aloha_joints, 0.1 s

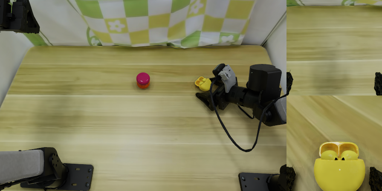R joints 14 97 20 40 -30 -20, 310 -149 13, 55 64 -54, 76 -65 -1, 85. L joints 12 77 98 -84 6 11, 278 355 298, 46 0 -89, -1 -100 0, 94. Camera -32 43 560, 49 5 -87, 5 -100 -3
[0.213, 1.352, 1.718, -1.460, 0.107, 0.190, 1.00, 0.238, 1.694, 0.347, 0.690, -0.530, -0.345, 0.91]

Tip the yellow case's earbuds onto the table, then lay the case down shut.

[0.213, 1.352, 1.718, -1.460, 0.107, 0.190, 1.00, 0.240, 1.705, 0.363, 0.721, -0.534, -0.331, 0.90]
